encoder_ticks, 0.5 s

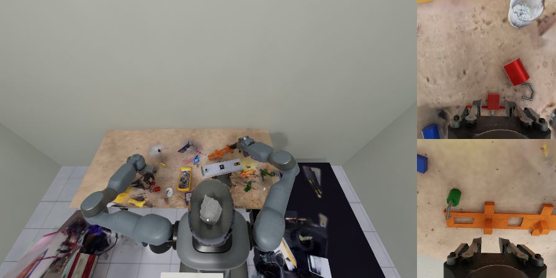R joints 32 61 -97 61 -71 21 2, 739 -158 71, 54 29 -79, -47 88 0, 30. L joints -9 -18 58 -81 2 -3 71, 430 466 27, -1 -5 -100, -98 22 0, 40. Camera -122 -9 1254, 62 3 -78, 1 -100 -3
2411,2745,943,2745,1238,2284,2074,30,1944,1841,2705,1122,2075,2017,2853,40

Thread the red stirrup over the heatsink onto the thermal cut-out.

2411,2745,943,2745,1238,2284,2074,31,1955,1834,2711,1131,2078,2014,2838,40
